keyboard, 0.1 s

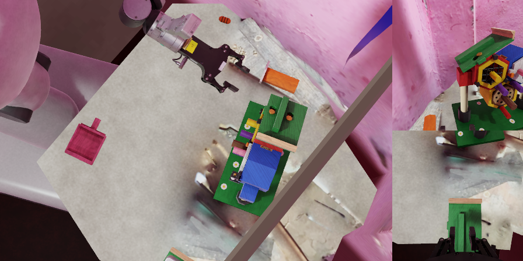R -63 1248 -90, 26 87 42, 85 0 -53, 23. L 86 1242 336, 83 26 -49, -51 2 -86, 40. Camera 1343, 0 98 18, 100 0 0

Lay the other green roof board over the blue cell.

R> a2 f4 s2
